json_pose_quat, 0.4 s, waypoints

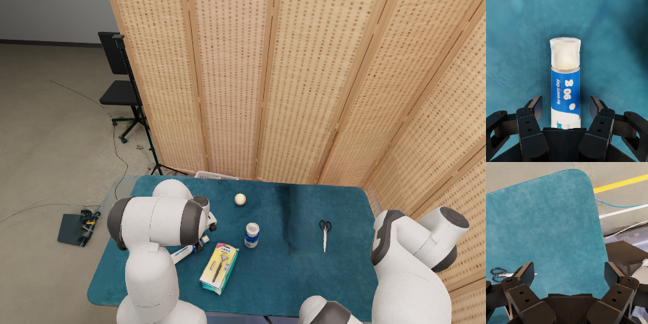R 257 -495 304, 0 0 -100, -98 20 0, 85. L 362 286 27, -14 15 -98, -77 -64 1, 58. Camera -118 37 1154, 69 4 -73, 10 -99 4
{"right": {"position": [0.257, -0.495, 0.304], "rotation": [0.000, 0.633, -0.774, 0.001], "gripper": 0.085}, "left": {"position": [0.362, 0.286, 0.027], "rotation": [0.041, -0.900, 0.423, 0.096], "gripper": 0.058}}

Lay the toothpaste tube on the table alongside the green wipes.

{"left": {"position": [0.362, 0.287, 0.020], "gripper": 0.014}}
